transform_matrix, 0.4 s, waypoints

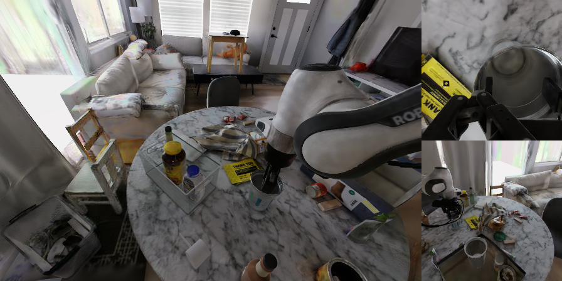R 550 45 104, 0 0 -100, -46 89 0, 60. Camera 431 387 515, 59 -52 -62, -63 -78 5
matrix: -0.887 -0.461 0.003 0.550 -0.461 0.887 0.002 0.045 -0.004 0.000 -1.000 0.104; gripper: 0.060

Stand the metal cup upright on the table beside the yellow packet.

matrix: -0.884 -0.468 -0.003 0.549 -0.468 0.884 -0.004 0.045 0.005 -0.002 -1.000 0.104; gripper: 0.056
